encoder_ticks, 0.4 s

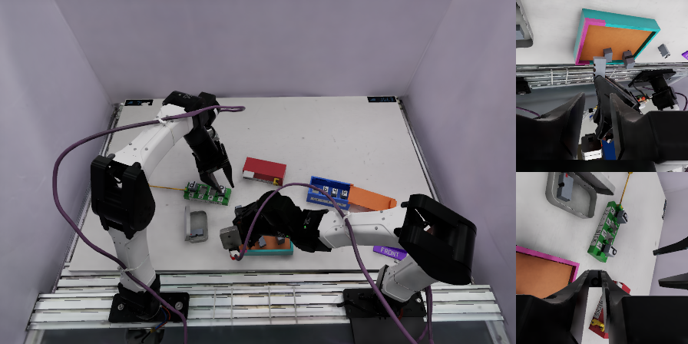R joints 63 87 41 18 -6 -64, 210 71 119, 31 82 -48, 60 23 77, 15. L joints -22 111 103 -85 21 -39, 273 104 172, -17 -31 -93, 32 -91 25, 33. Camera -172 7 881, 56 1 -83, -2 -100 -2
2764,3041,2511,2248,1984,1319,15,1798,3309,3216,1086,2288,1603,33

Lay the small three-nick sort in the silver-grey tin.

2722,3057,2487,2382,1908,1015,0,1798,3309,3216,1086,2288,1603,33
